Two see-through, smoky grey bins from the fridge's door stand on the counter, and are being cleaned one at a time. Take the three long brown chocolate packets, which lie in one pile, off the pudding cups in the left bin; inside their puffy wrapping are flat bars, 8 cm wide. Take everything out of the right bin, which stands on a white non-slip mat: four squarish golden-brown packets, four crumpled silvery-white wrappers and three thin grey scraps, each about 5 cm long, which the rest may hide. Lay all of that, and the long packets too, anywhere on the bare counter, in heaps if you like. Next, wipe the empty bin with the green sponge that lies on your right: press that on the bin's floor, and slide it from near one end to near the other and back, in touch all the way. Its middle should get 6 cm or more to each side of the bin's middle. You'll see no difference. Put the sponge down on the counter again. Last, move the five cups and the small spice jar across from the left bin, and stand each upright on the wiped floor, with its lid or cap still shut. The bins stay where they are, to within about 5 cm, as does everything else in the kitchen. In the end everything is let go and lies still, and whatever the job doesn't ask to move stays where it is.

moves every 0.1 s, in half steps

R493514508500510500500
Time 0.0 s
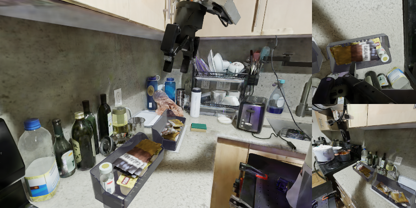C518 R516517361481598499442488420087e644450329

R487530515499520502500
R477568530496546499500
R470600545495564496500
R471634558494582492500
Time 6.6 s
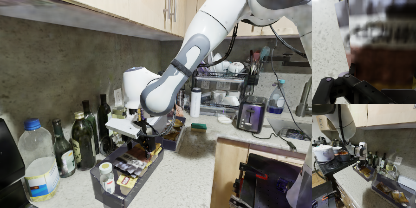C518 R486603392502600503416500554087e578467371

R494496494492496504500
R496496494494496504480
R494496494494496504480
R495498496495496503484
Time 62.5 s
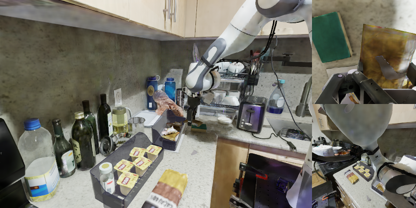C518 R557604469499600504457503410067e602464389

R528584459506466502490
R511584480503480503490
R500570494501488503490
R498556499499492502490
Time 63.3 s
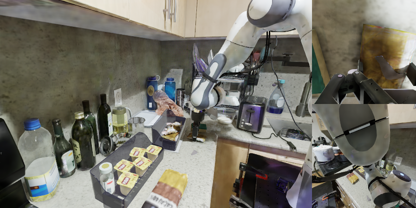C518 R561622461500600501466501406067e600470395

R503500503496494499518
R503496505498494499518
R502494507498496499518
R501494509498496499512
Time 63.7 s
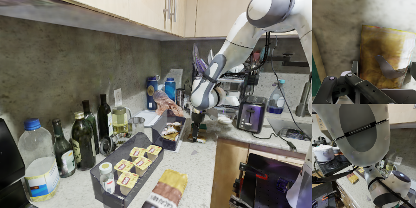C518 R561623461500600501466501406084e600470396

R501494509
R501494509
R501494509
R500496506
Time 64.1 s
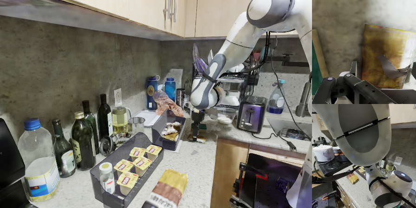C518 R562622462501600500467500405085e600470396

hold
hold
hold
hold
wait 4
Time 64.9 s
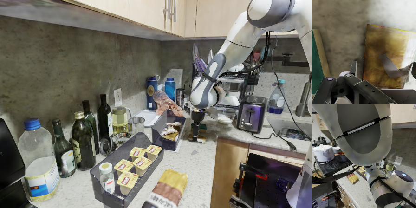C518 R562622462501600500468500405085e601470396

hold
R499480496
R501462496
R502416492498498499500
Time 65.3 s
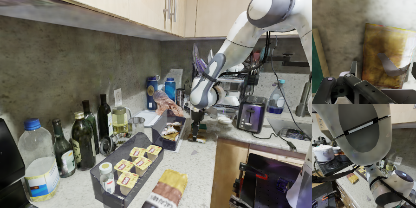C518 R561621462500600499468500405085e601469395

R506374489496498499500
R491346489498492499500
R475334486500484500500
R435360481503466503500
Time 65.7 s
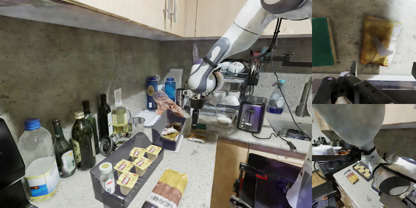C518 R558602461500600498473498404085e604462386

R397390479506452506500
R368436480508440509500
R352468483508434509500
R365490489508438507500
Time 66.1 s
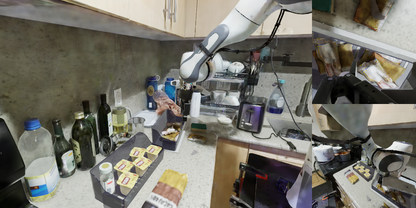C518 R539590458495600501502501400085e603459381

R379502496506446506500
R412508505505458504500
R435508512506468502500
R461508515506478500500
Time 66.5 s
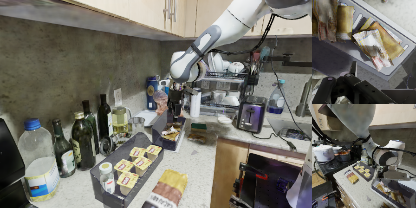C518 R525590456491600501523503403085e599461383

R474504515504486499500
R486502512505492497500
R492502512505494497500
R497502509505496497500
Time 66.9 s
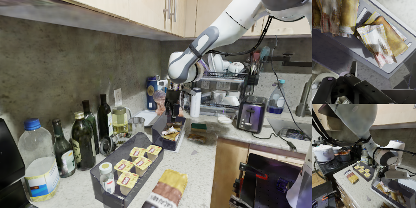C518 R522591457491600501527504404085e598462385

R499502508
R499500508
R499500508
R498500508
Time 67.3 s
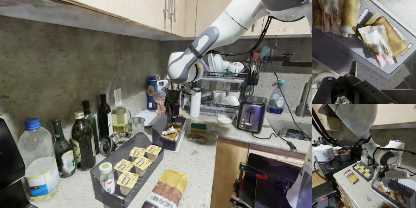C518 R522590457491600502529504404085e598463385

R498502506
R499502504
hold
hold
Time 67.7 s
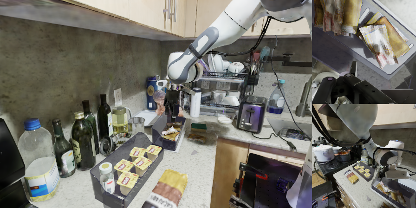C518 R522591457492600503529505405085e598463385

hold
hold
hold
hold
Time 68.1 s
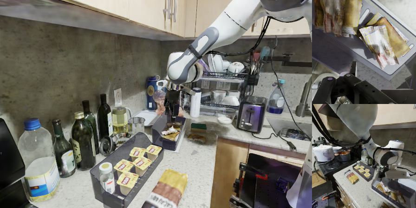C518 R522591458492600503528505404085e598463385

hold
R501506498499490497488
R503514497498480493488
R504534495497462489491
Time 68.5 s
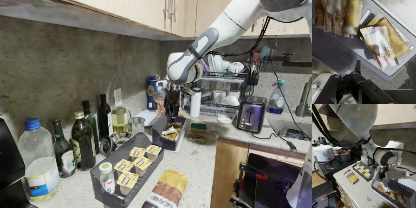C518 R522592458493600504532505405073e597463385

R507552492495448484500
R501568498496452486500
R494576506498462493500
R490574511499476497500
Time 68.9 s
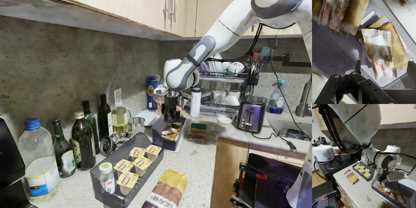C518 R523599457499600503549503413073e595467389

R489568515499484502500
R492554512499490502500
R496542507499492502500
R500526500498494499500
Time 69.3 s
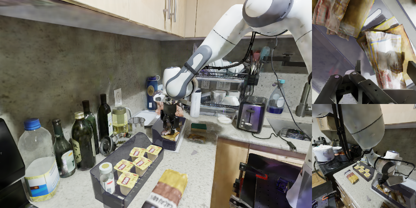C518 R522609458499600502552503415073e592472394

R506514496497494497500
R506506496497494497500
R506500496497494497500
R506500496496494499500
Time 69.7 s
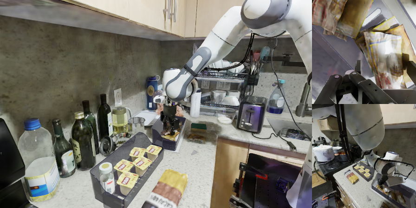C518 R522611457499600502553502415073e592473394

R506498496496494499500
R506500496496494499500
R506500496496494499500
R506500496496494499460
R506498496496496499460
R505498497496498499460
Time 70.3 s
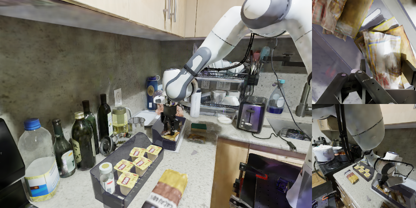C518 R522611457500600501555501416056e592473394

R503498499498500499460
R503500497498500499460
R504500495498502499460
R503500497498502499460
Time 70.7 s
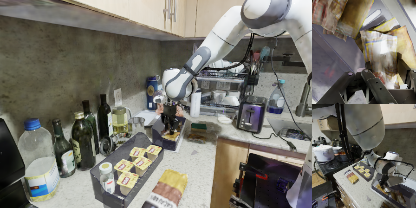C518 R523611457500600501555501416046e592473394

R501500496498502499460
hold
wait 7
R501480498
R503462499
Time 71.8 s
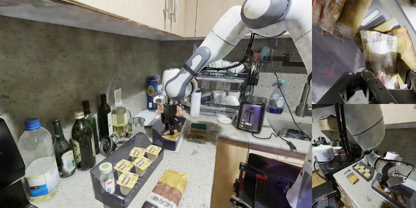C518 R523610457501600500554500416046e592473394

R506432494
R508408490500502500490
R515408467501516503490
R526418445505532504490
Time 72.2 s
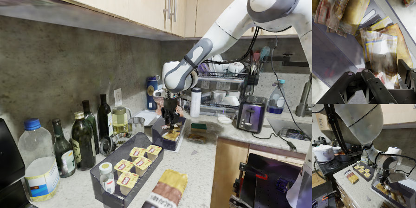C518 R523602457501600499552499415046e594469391

R546444404506556506490
R563464371508574507490
R575476348508586507490
R584480334508592507490
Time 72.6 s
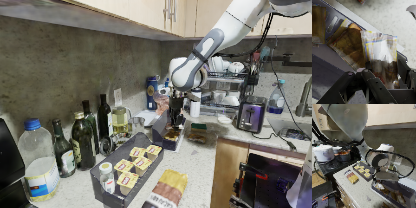C518 R529597440499600499519499402046e599459379

R585494336508592507490
R587508345508590507490
R573544379508574507490
R560574408508558507490
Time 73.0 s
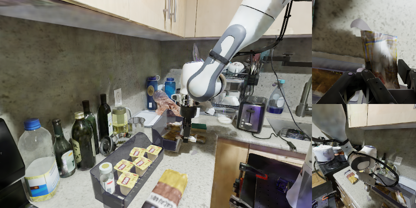C518 R540601418498600500479500402046e603453367

R536590447508538507490
R519600475507522504490
R503588491505512504490
R495574496503506503490
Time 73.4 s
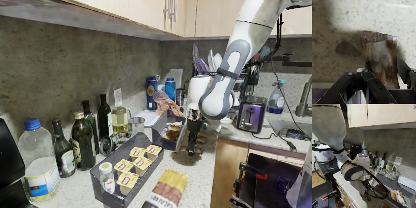C518 R545614413498600502468502405046e599456372

R495554496501504503490
R494538498500502500490
R498524493499502497490
R503516491497502495490
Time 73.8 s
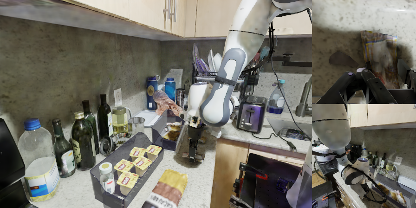C518 R547620411499600500467500405046e595459376

R502510492499502497518
R499506496501502498518
R494502498503502499518
R494500498503502499511
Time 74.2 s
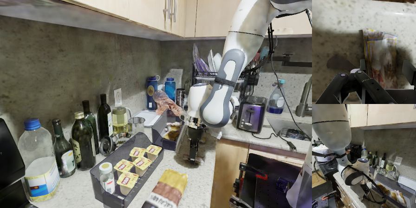C518 R547621410500600499467499405062e595459376

R494500500
R496500501
R496500501
hold
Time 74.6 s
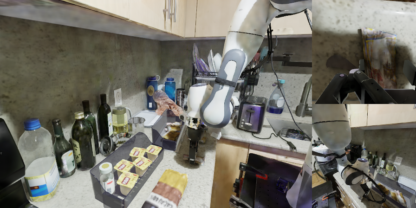C518 R547621410501600500467500406063e594459376

hold
hold
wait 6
R503482499
R503464497498500499500
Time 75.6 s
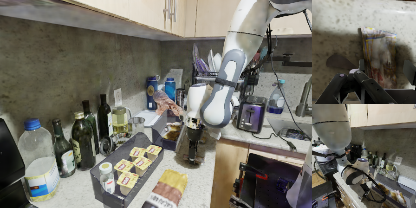C518 R547621410501600500466501406063e595459375

R508422494496500499524
R511382493496500499524
R509350511496494499521
R512334529498490499512
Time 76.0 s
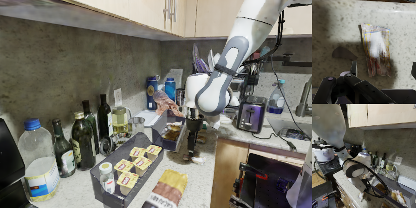C518 R546611411503600498465499406085e600455370

R502358570501484503500
R492390607502478507500
R481436641501472509500
R472472661499470508500
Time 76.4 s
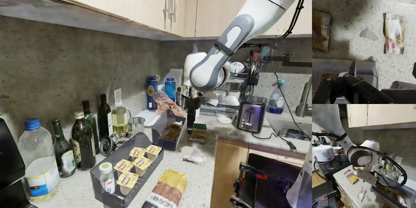C518 R544590427501600502475502403087e607450362

R466498674499470508500
R460514680498468508500
R459520682498466508500
R458520684498466506500
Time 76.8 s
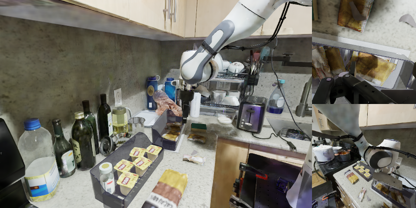C518 R540589452497600503488503401087e603456375

R458518678498466506500
R458514672498468506500
R461512649498472506500
R466510630498474506500
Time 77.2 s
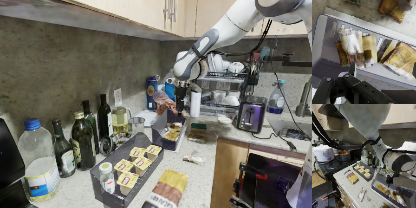C518 R536590473495600503499503400087e600465388

R472508598498480506500
R477506577499482504500
R480502554501486504500
R482498541501488504500
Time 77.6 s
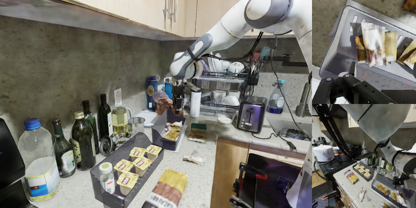C518 R533591486494600503506504400087e597472396

R487498525501492504500
R493498515499492504500
R495498509499494504500
R498498506499494504500
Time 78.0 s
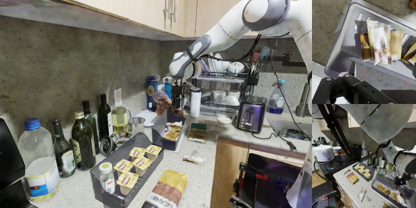C518 R532591488494600504507504400087e597473397

R499498504499494504500
R499498504499494504500
R497498503499494504500
R496498501
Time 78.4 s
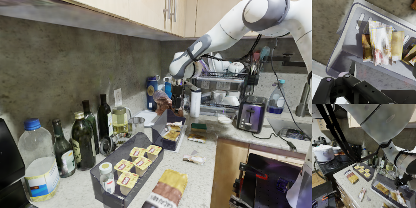C518 R533591489493600504509504401087e597473397

R494500498
R495500496
R497500497
hold
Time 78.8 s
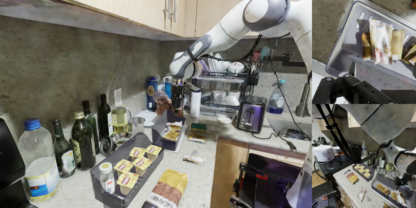C518 R532591488493600503510504401087e597474398

hold
hold
hold
hold
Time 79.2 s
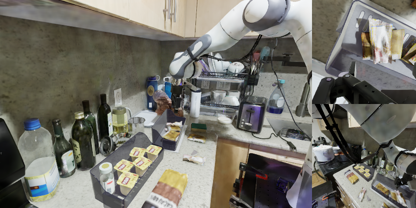C518 R532591488492600503510504401087e597474398

R506516496497502495484
R511532493496502488484
R510562495496504486487
R508584501497504484500
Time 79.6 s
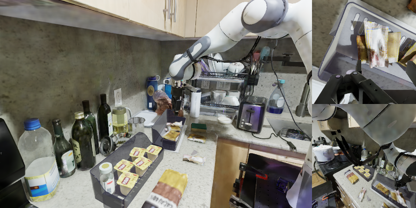C518 R533595486494600499510500401071e597476399

R503590511502504486500
R498584520508504490500
R494570525511504493500
R494558525512506496500
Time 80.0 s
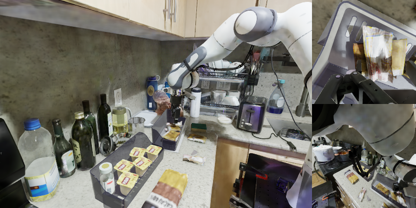C518 R533607486497600498510498401071e594482403

R498546520510506495500
R501536517510504495500
R503524511508504494500
R506514508506504494500
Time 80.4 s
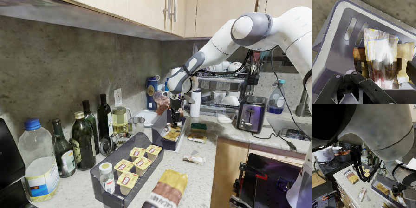C518 R533613486497600497510497401071e593485405

R504508508506504494500
R504504508506504494500
R503502509506504494500
R506502508506504494500
R506502508506504494500
R506502508506504494500
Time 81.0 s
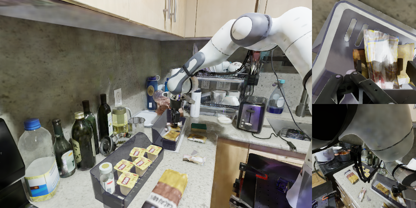C518 R533613486498600498509498400071e593485405

R502502507506502494460
R501502504506502496460
R499502504504500499460
R499502504502500501460
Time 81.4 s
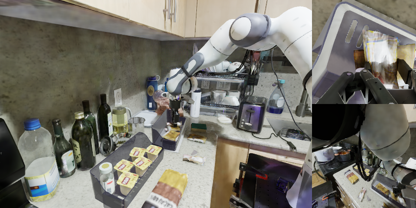C518 R533613487501600500508500400047e591485404

R501502503502500501460
R502502501500500500460
R502502501500500500460
R500502500499500502460
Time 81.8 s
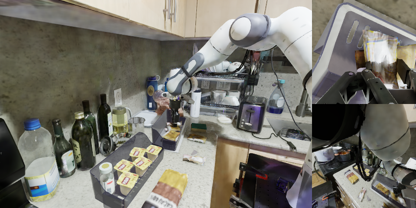C518 R534613487501600500508500400045e591485404

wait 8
R499500496
R497500495
R497500495
R497500495
R497500495
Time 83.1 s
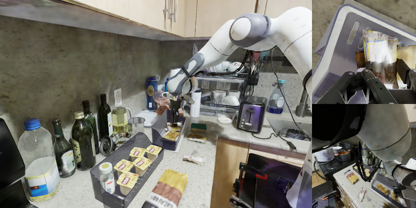C518 R534613488500600500508500400045e592485405

R497500495
R499500496
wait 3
R501482498
R501464498
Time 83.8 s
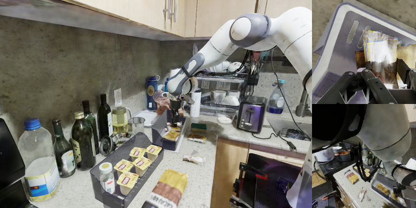C518 R533613487500600500508500400045e592485404

R501430496499500497490
R504396493
R508390469499504497490
R512394449501508498490
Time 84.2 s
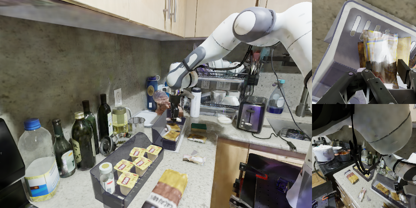C518 R532603487499600501508501400045e593480401

R520424406502516501490
R527450372504524501490
R532468344506528502490
R536474327506532500490
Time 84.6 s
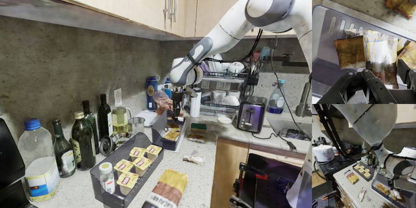C518 R533598472497600502500502400045e596469392

R539474317506532500490
R542472314506534502490
R544470315504534501490
R544470315503534503490
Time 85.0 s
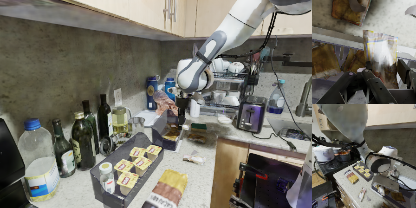C518 R537598446497600502486502401045e600458378

R542480320503534503490
R540490326503532503490
R535522354504528501490
R529550381504524501490
